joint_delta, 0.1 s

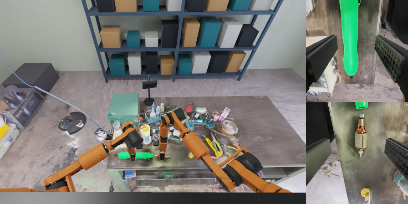R joints 139 -103 -121 -42 16 91 -56, 442 -53 87, 0 1 -100, 100 -6 -1, 72. L joints -106 -99 145 -81 -3 94 34, 432 109 98, 9 0 -100, -100 0 -9, 53. Torso joints 60. Base. Camera 56 0 935, 69 0 -72, 0 -100 0

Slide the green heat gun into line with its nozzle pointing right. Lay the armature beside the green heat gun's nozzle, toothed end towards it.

R500500494543499456495500 L526520521496553440482502 B500500500
